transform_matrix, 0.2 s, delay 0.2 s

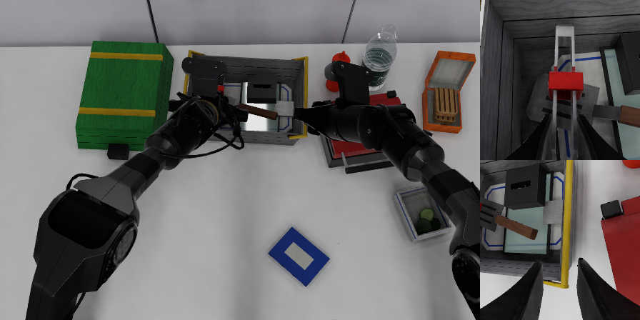R 476 -113 121, 52 32 -79, 0 -93 -37, 25. L 545 73 56, 63 -10 -77, -16 -99 0, 16. Camera 17 24 924, 43 0 -90, 0 -100 0
right matrix: 0.851 -0.004 0.524 0.476 -0.200 -0.927 0.317 -0.113 0.485 -0.375 -0.790 0.121; gripper: 0.025
left matrix: 0.759 -0.158 0.632 0.545 -0.124 -0.987 -0.097 0.073 0.639 -0.004 -0.769 0.056; gripper: 0.016

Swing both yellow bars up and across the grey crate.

right gripper: 0.024
left matrix: 0.759 -0.158 0.631 0.544 -0.121 -0.987 -0.101 0.072 0.639 0.000 -0.769 0.055; gripper: 0.030
